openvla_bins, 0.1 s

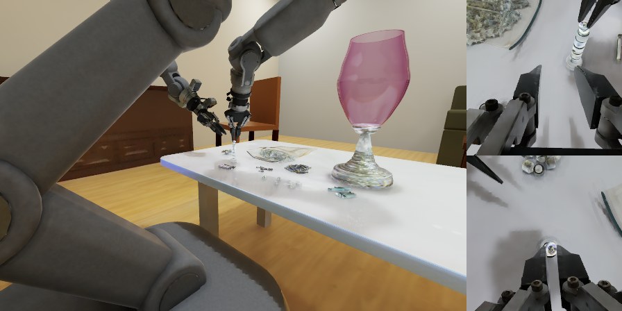R 5 -61 823, -10 79 60, 97 -6 24, 11. L -44 -91 887, 68 69 -25, -52 20 -83, 29. Camera 217, 0 -97 -23

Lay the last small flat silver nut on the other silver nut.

128 129 128 128 128 128 18 128 128 128 128 128 128 82
